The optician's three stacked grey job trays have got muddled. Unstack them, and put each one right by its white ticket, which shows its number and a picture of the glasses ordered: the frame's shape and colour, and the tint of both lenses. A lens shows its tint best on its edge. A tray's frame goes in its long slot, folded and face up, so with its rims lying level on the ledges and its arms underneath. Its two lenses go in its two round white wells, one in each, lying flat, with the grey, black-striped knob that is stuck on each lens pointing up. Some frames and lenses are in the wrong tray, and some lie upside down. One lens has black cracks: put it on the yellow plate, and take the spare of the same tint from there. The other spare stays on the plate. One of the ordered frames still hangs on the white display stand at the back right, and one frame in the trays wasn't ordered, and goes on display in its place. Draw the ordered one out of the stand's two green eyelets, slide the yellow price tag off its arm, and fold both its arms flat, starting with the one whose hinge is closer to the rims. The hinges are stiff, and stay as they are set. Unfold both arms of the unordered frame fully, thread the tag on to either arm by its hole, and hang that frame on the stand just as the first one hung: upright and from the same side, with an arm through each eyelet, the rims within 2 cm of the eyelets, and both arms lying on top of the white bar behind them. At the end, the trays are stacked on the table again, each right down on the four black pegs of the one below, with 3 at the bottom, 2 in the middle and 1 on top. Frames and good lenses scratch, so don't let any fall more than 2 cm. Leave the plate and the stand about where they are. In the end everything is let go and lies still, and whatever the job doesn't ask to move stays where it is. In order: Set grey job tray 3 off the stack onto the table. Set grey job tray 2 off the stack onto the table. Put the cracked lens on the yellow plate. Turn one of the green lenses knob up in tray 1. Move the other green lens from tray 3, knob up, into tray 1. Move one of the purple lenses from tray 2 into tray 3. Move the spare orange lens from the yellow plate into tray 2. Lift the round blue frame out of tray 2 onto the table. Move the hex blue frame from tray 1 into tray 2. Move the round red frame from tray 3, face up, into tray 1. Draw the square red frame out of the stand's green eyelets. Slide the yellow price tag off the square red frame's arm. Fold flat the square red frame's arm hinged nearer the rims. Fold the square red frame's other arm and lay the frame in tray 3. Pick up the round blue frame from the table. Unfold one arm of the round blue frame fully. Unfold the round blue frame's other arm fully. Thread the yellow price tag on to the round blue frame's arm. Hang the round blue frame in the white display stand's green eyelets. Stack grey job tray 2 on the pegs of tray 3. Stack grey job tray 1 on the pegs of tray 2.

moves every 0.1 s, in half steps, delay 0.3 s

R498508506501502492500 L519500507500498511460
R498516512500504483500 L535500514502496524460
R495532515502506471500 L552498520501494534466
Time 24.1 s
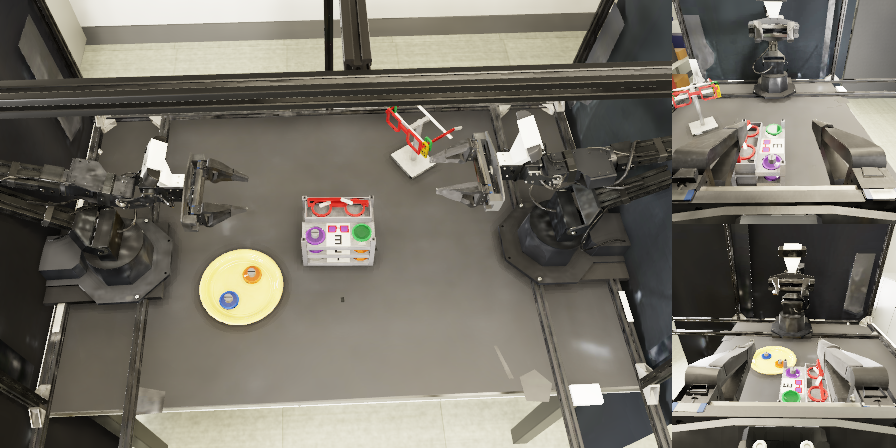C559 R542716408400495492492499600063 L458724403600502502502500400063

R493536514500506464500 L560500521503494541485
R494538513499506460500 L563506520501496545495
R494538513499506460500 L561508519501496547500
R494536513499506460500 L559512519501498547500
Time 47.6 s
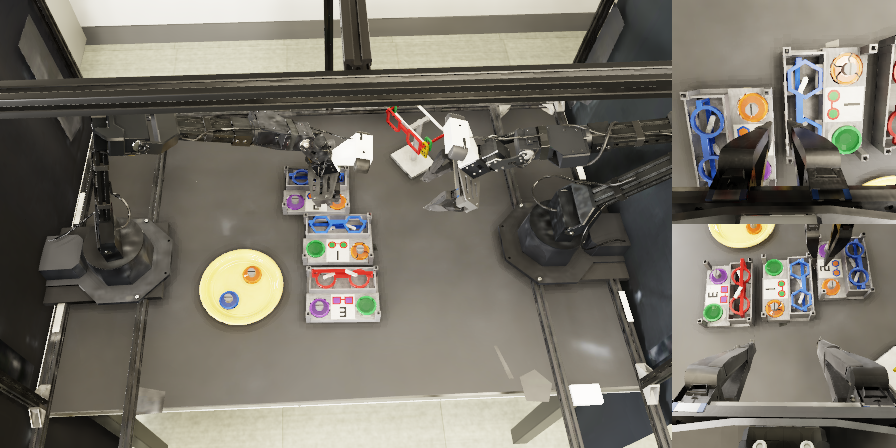C559 R542742415429570502503500600063 L500771430531595500497501400013

L535520442499502497500
L530520451
L525516458
L523512466
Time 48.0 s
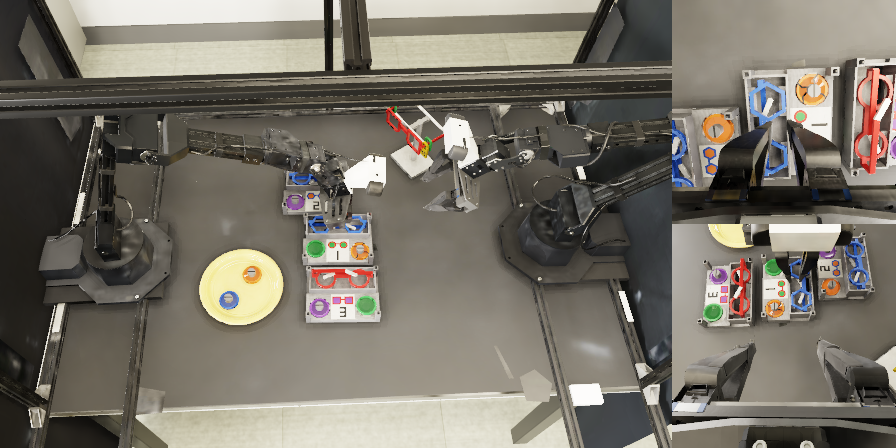C559 R542742415429570502503500600063 L507774419532595499497500400013

L520510473
L520508479
L518510485
L517506487
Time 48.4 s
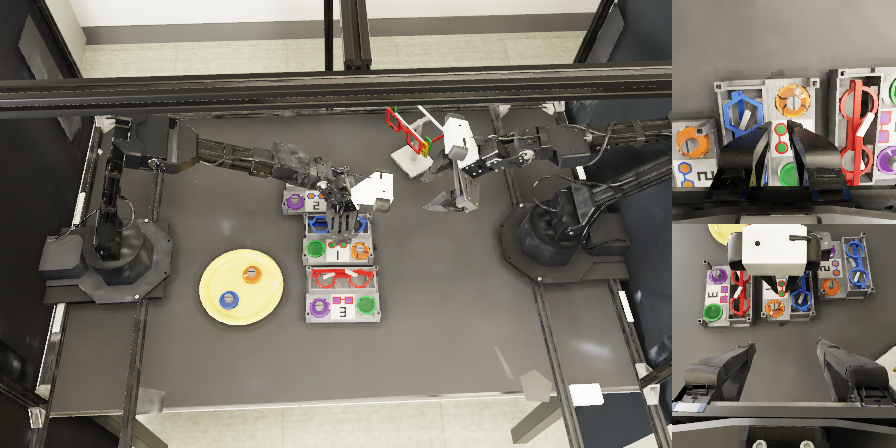C559 R542742415429570502503500600063 L509778413531595498497499400013

L515508486499502496500
L519506483
L515504486
L513500488
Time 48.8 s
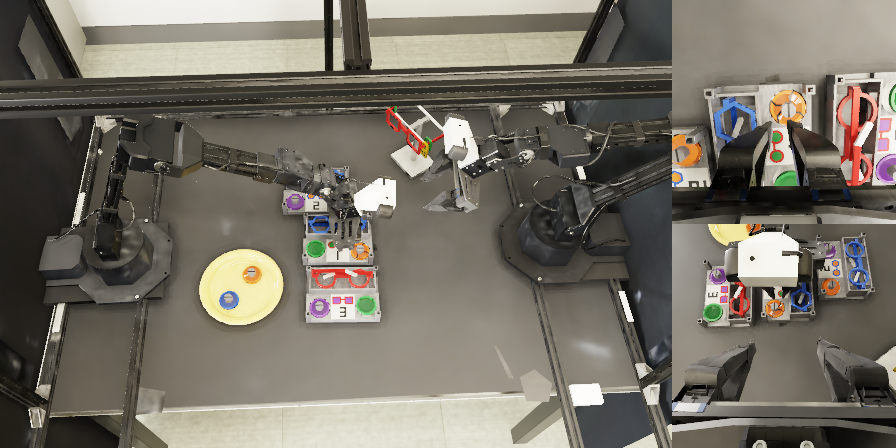C559 R542742415429570502503500600063 L511781411531595498497499400013

L510496489
L510492489
L510492491
L508494490
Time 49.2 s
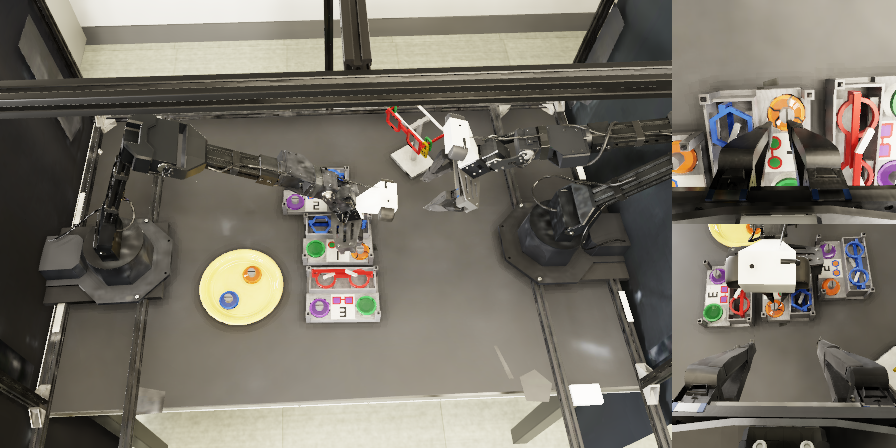C559 R542742415429570502503500600063 L512782411532595498497499400013

L507494492
L506496496
hold
hold
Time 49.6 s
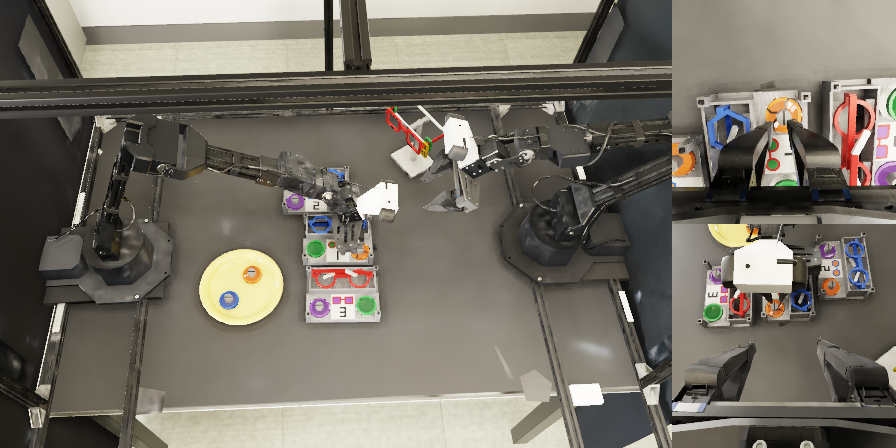C559 R542742415429570502503500600063 L513782410533594498496499400013

hold
hold
L494510500499500502516
L487516500501500504516
L487528500501502504509
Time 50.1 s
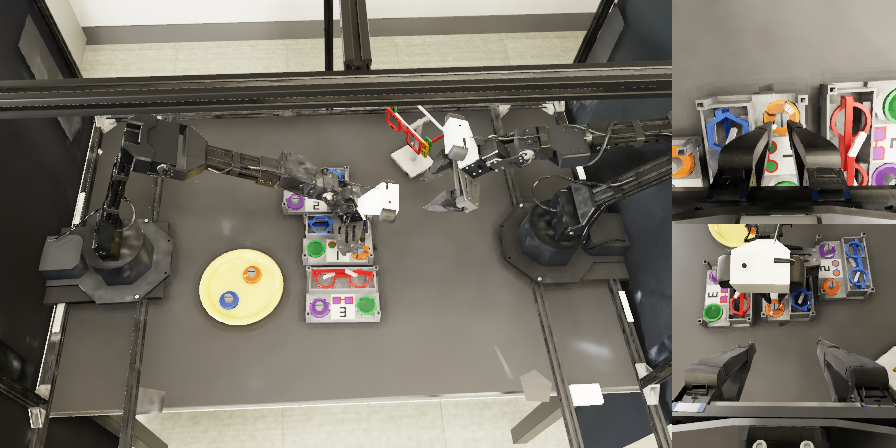C559 R542742415429570502503500600063 L513781409533594498496499400013

L490538499
L492532499
L491528501
L492526499
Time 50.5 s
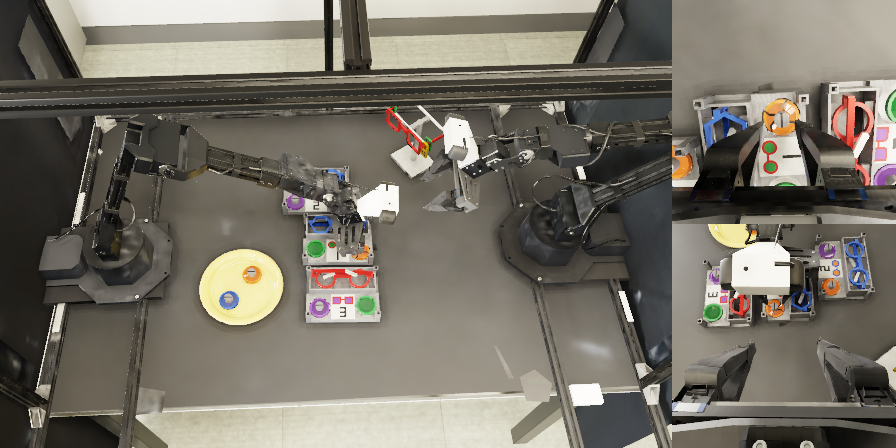C559 R542742415429570502503500600063 L513783409533594498496499400029

L490528499
L491524497
L496514499500500500500
L503502499
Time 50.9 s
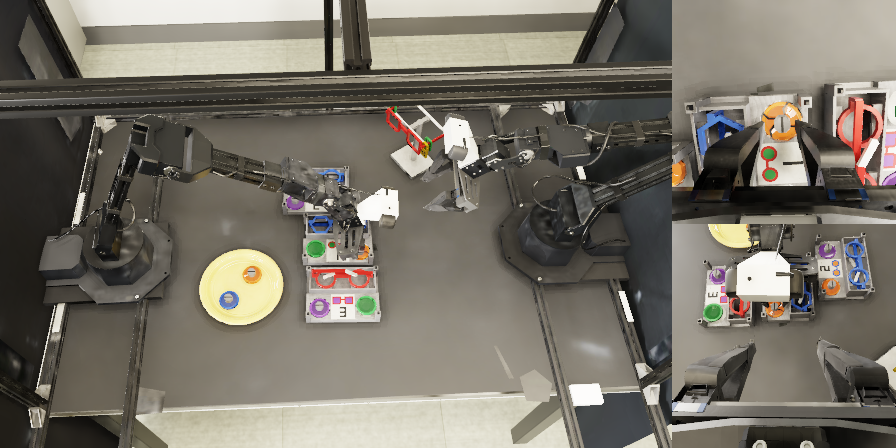C559 R542742415429570502503500600063 L513787409533594498497499400029

hold
hold
hold
hold
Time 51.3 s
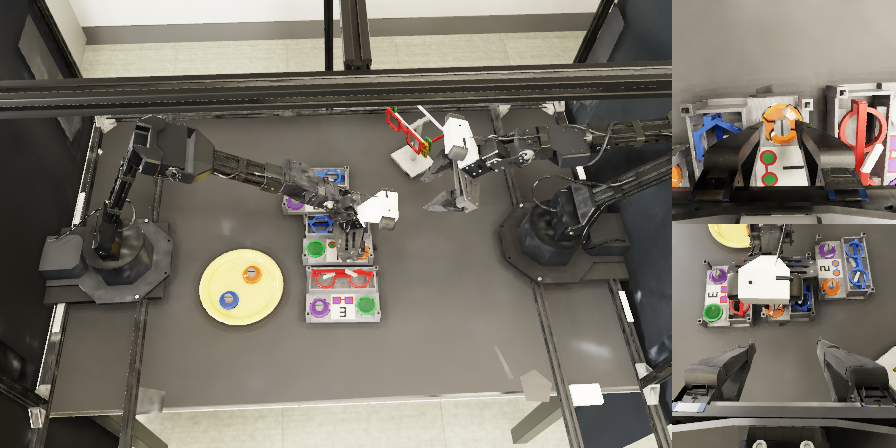C559 R542742415429570502503500600063 L513788409533594498497499400029

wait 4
L500500500501502498471
L500500500498500499471
L500500500498500499485
L499500502500500500486
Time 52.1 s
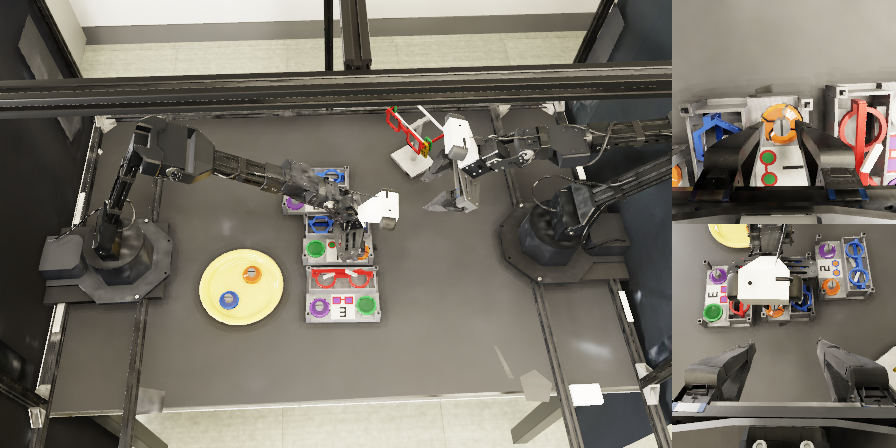C559 R542742415429570502503500600063 L513788409533594498496499400022

L497502501500500500486
L497502501500500500486
L504478501501500496490
L509460503502500494490
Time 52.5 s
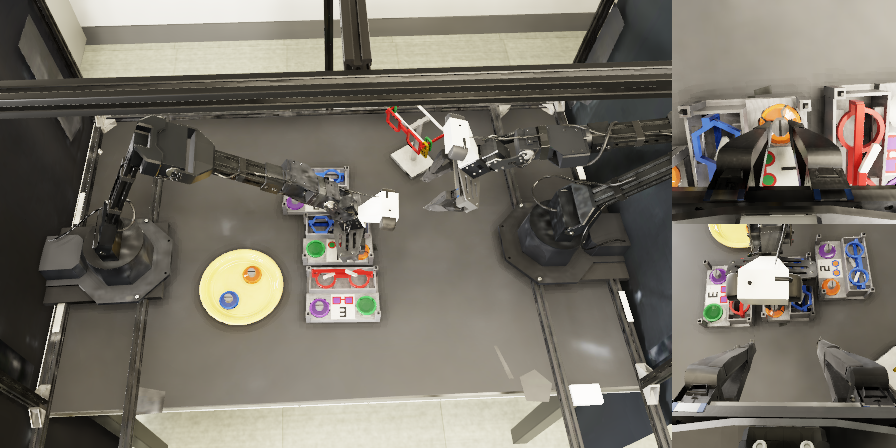C559 R542742415429570502503500600063 L514788409533594497496499400015

L508428503500500494490
L508400501500500494490
L476398496501504498490
L446408490500508500490
L425436484499510502490
L418460480499512502490
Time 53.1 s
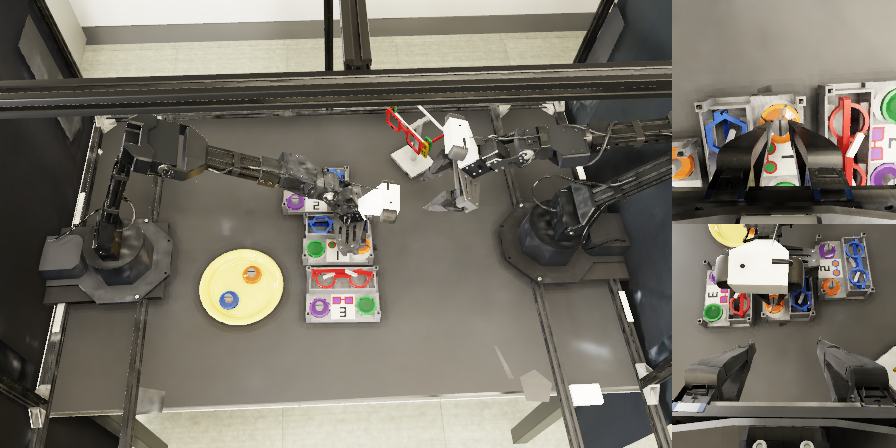C559 R542742415429570502503500600063 L513779409534594497495499400015

L417476477501512503490
L445484481502508501490
L445488483500510500490
L432492483499512502490
